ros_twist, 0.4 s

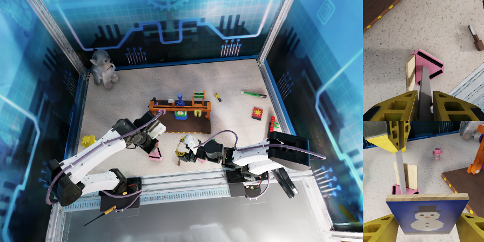R 133 6 119, 42 86 -27, 90 -44 2, 51. L 144 132 149, 14 -18 -97, -70 -71 3, 11. Camera -185 9 982, 46 -2 -89, -9 -100 -2

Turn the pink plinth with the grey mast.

right_twist: {linear: {x: 0.000, y: 0.000, z: 0.000}, angular: {x: 0.00, y: 0.00, z: 0.00}}
right_gripper: {position: 0.010}
left_twist: {linear: {x: -0.028, y: 0.003, z: 0.001}, angular: {x: -0.01, y: -0.01, z: 0.18}}
left_gripper: {position: 0.000}
